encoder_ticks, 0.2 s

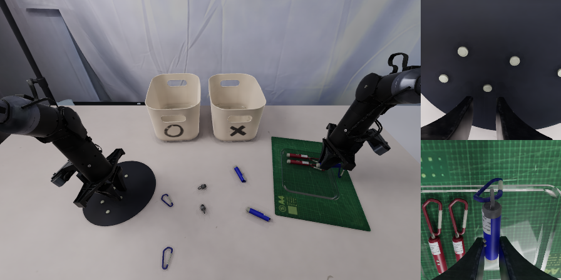R joints -8 116 -75 10 60 88, 361 -320 65, -3 15 -99, -98 21 7, 12. L joints 0 108 -54 -21 49 -63, 290 240 36, -6 -26 -96, 98 -22 -1, 22. Camera -9 1 493, 74 -1 -68, -1 -100 0
1960,3368,1190,2162,2736,3044,12,2043,3279,1437,1807,2604,1332,22

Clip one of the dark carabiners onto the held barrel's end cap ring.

1959,3359,1186,2161,2723,3048,0,2043,3279,1437,1807,2604,1332,21
